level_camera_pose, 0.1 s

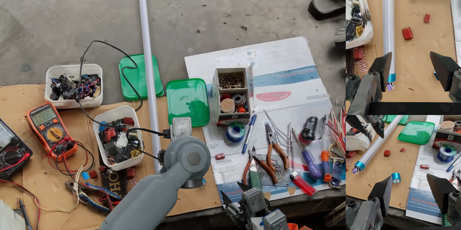R 147 1151 393, -38 54 75, 88 -3 47, 48. L 7 1179 495, -8 91 40, 99 5 9, 51. Camera 1304, 0 89 46, 100 0 0
R537788348462554575588497547048 L502795374492591540599505509051

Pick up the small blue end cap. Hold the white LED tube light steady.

R533796352462562569586497551047 L495800378490595530599508510051
